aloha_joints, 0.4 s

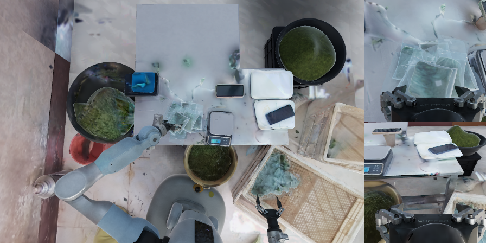R joints -111 77 73 136 18 -33 -38, 297 -336 133, 78 20 -59, 26 -97 1, 104. L joints 125 20 -76 -106 -139 26 -29, 504 294 116, 40 -22 -89, 9 -96 28, 97. Camera 420 199 1253, 9 5 -99, 35 -94 -1
[2.178, 0.354, -1.329, -1.852, -2.422, 0.459, -0.515, 0.94, -1.939, 1.342, 1.270, 2.375, 0.318, -0.582, -0.667, 1.00]

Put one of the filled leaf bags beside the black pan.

[2.282, 0.449, -1.320, -1.766, -2.402, 0.383, -0.434, 0.93, -1.939, 1.342, 1.270, 2.375, 0.318, -0.582, -0.667, 1.00]
